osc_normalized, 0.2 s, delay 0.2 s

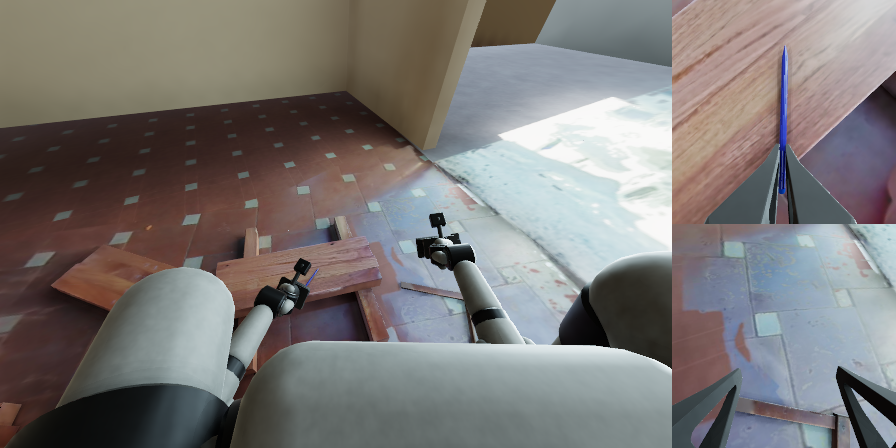R 584 -286 227, 73 -14 -67, 1 -98 22, 89. L 448 178 123, 52 -22 -82, -45 -89 -4, 5. Base. Camera 67 59 854, 69 0 -72, 1 -100 1

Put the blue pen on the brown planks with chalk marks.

[0.000, 0.000, 0.000, 0.000, 0.000, 0.000, -0.98, -0.012, -0.016, 0.062, -0.007, 0.009, -0.007, 0.97, 0.000, 0.000, 0.000]
